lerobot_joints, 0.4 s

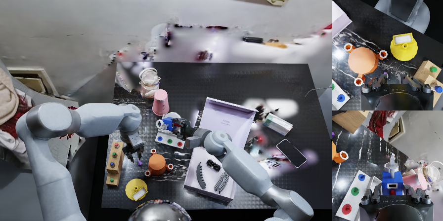R joints -31 50 -25 96 -15 -13 -33, 576 -30 128, 56 59 -58, 71 2 71, 48. L joints -44 -68 117 -93 -29 -14 50, 404 125 103, -21 -7 -97, -50 87 5, 27. Camera -31 -5 1344, 49 0 -87, 3 -100 1
{"right_j1.pos": -30.8, "right_j2.pos": 50.5, "right_j3.pos": -24.9, "right_j4.pos": 96.2, "right_j5.pos": -15.0, "right_j6.pos": -12.7, "right_j7.pos": -32.5, "right_grip.pos": 47, "left_j1.pos": -44.3, "left_j2.pos": -67.7, "left_j3.pos": 117.1, "left_j4.pos": -92.5, "left_j5.pos": -29.4, "left_j6.pos": -14.3, "left_j7.pos": 49.7, "left_grip.pos": 27}

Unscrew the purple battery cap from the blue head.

{"right_j1.pos": -34.4, "right_j2.pos": 54.5, "right_j3.pos": -20.5, "right_j4.pos": 90.7, "right_j5.pos": -2.2, "right_j6.pos": -10.3, "right_j7.pos": -33.7, "right_grip.pos": 5, "left_j1.pos": -44.3, "left_j2.pos": -67.7, "left_j3.pos": 117.1, "left_j4.pos": -92.5, "left_j5.pos": -29.4, "left_j6.pos": -14.3, "left_j7.pos": 49.7, "left_grip.pos": 27}
